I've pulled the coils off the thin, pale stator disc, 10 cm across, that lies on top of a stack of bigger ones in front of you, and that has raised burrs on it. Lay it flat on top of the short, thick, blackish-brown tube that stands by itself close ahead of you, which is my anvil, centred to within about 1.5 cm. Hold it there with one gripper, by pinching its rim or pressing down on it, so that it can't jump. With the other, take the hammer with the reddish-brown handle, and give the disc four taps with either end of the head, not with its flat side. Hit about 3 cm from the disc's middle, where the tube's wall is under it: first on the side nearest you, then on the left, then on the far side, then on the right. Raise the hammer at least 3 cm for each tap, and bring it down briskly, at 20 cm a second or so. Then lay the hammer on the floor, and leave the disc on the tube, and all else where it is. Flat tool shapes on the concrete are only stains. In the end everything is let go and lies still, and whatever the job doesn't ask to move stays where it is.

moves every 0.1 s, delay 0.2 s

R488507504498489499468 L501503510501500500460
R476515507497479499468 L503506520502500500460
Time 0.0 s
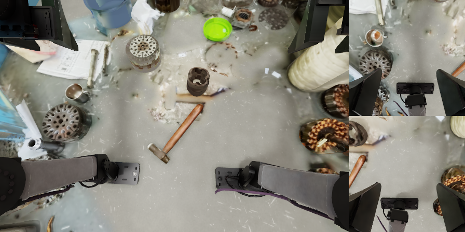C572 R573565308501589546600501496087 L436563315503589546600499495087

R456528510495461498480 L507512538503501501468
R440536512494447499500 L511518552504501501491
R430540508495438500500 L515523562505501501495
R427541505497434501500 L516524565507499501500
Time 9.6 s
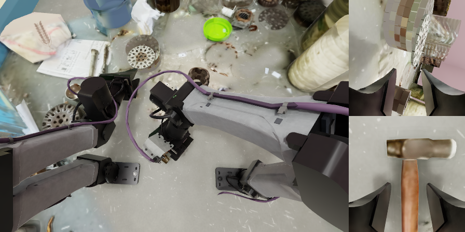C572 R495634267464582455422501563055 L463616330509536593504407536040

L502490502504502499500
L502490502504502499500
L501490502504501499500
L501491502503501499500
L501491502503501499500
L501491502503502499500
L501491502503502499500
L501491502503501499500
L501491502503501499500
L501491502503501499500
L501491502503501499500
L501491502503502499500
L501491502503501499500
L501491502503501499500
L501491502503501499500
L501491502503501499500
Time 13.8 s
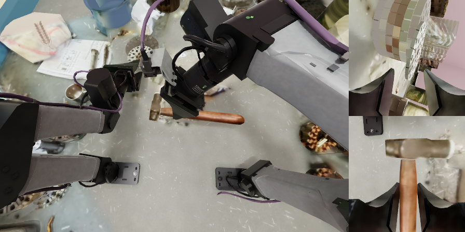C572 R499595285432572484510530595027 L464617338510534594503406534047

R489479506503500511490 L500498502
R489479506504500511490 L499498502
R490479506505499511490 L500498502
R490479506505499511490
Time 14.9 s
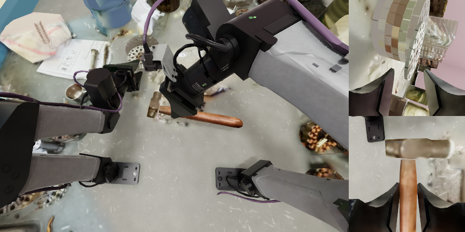C572 R498593285430570485512532594027 L464617339511533594503406533047

R492484505504499508490
R492484505504499508490
R492484505504499508490
R492484505504499508490
R492484505504499508490
R493485504504499507490
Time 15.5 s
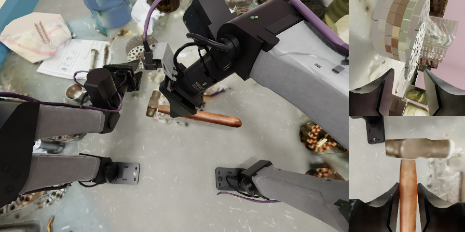C572 R497593285429568485511532594027 L464617339511533594503406533047

R495488503503499505490
R496491503503500503490
R497494503
R498494504
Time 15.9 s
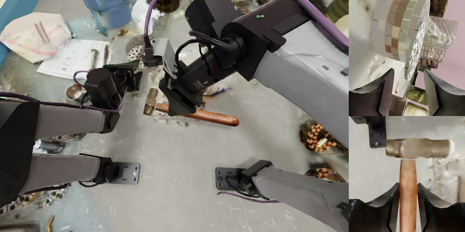C572 R496591285426565486509531595027 L464617339511533594503406533047

R498494503
R498495503
R498495503
R499493506499505502490 L499500500500500500460
R500490510496510504490 L499500500500500500460
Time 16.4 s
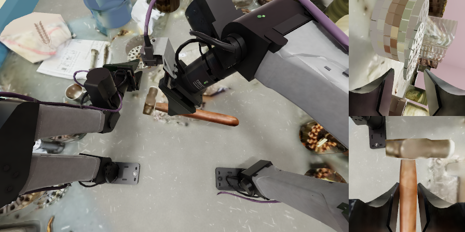C572 R496590286425565486509531595027 L464616339511533594503406533047

R502485517492518507490 L499500500500500500469
R503481521488524510490 L499500500500500500491
R505479522484528513490 L499500500500500500492
R506479522481530514490 L499500500500500500492
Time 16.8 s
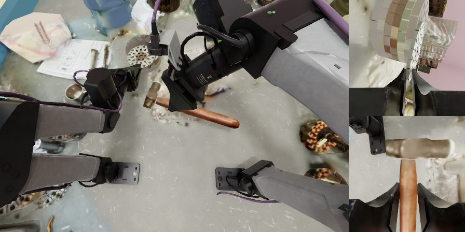C572 R497587290421561494522537590027 L464616339511533594503406533008

R506477522479529516490 L500493502
R506474522479528517490 L500485505
R507472522479526519490 L501470506
R508471521480525519490 L500458505
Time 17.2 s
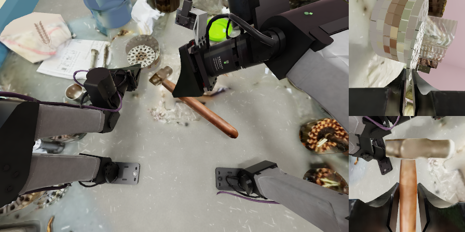C572 R501581297414550511542557570027 L464615340511533594503405532008

R510469520480524520490 L504451498498501500494
R512468519481522521490 L507452492496502500495
R514467518481521522490 L530462484497510500495
R515467517482519522490 L553472479499517500495
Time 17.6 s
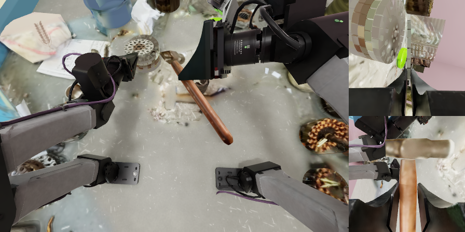C572 R506573302411538526546578543027 L465600342511531595503405531005

R516467515482517522490 L572490472500523499495
R518466513483516522490 L578497469502525499495
R519467511484515521490 L574495467505524497495
R519468510485513521490 L571495465506523496495
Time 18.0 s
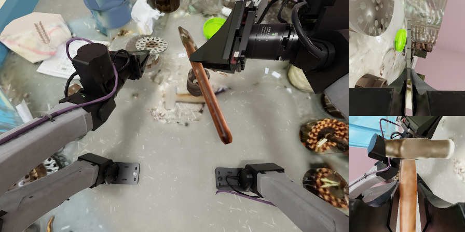C572 R513565307411526538535592517027 L483596335529533590511406531005

R516472508487511518490 L562493466508521495495
R514476507489509516490 L553491466508518494495
R511482506492507512490 L539490473508514494495
R509486506494505510490 L530488477507511494495
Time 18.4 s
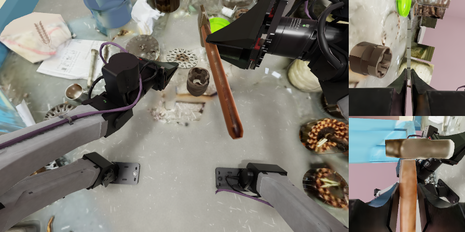C572 R519556308413516546518598499027 L504599324549533581518406528005

R506491506497504506490 L518487486506506494495
R504495507499503503490 L510487491506504494495
R502498507500503501490 L505488494505502495495
R502499507501503500490 L504490495504502495495
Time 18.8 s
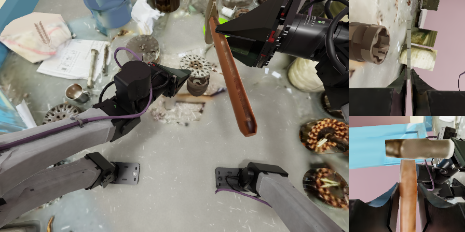C572 R521553308413512547509599493027 L510599320556530577518405524005

R502500508502504500490 L504491495504502496495
R502500508502504500490 L504491495504502496495
R502500508502504499490 L504491495504502496495
R502500508502504499490 L504490495504502495495
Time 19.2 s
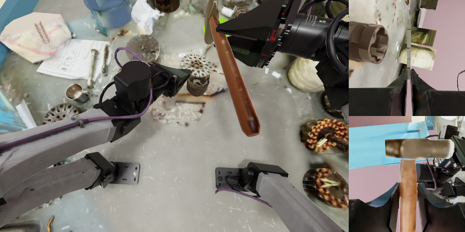C572 R521553307412511547508599492027 L510599320556530577518405524005

R502500509502504499490 L504490495504502495495
R502500509502504499490 L504491495503502496495
R502500509502504499490 L504491496503502496495
R502500509502504499490 L504491496503502496495
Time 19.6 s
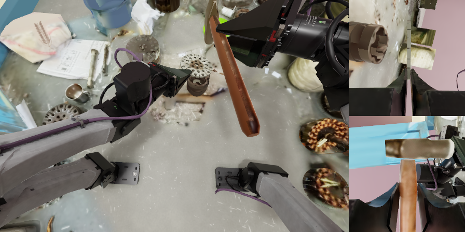C572 R521553307412511547508599492027 L510598320556529577518404523005

R502500509502504499490 L504492496503501496495
R502501508502504499490 L504492496503501496495
R502502508501503499490 L503492496502501497495
R502502507 L503493496502501497495
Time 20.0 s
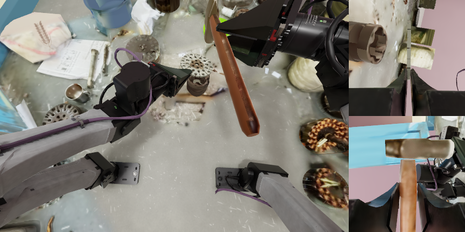C572 R521552308413510548508599494027 L510598320557528577517404522005

R502503506 L503493496502501497495
R502503506 L503493496502501497495
R502503506 L503493496502501497495
R502503506 L503493496502501497495
R502503506 L502493496502501497495
R502503506 L501493498502500497495
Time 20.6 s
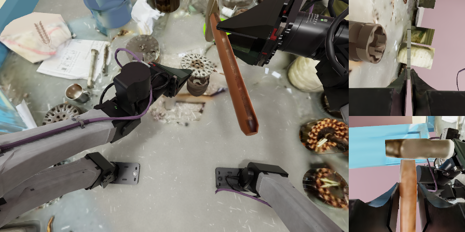C572 R521552308413510548508599494027 L511598319557528577517404522005

R501503505 L500493499502500497495
R501503505 L501493500
R501502504 L500493500
R501502503 L500494500
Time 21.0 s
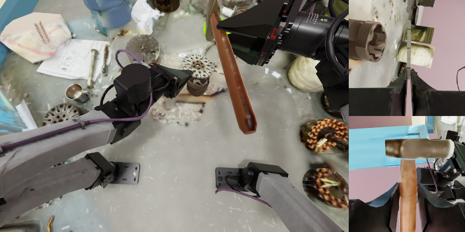C572 R521552309414511549509599494027 L511598319558527577517404521005

R500502502 L500495499
R500501502 L500495499
R500505503 L501501499501500497495
R501508503 L502506498503501496495
R501514504 L502514497503501497495
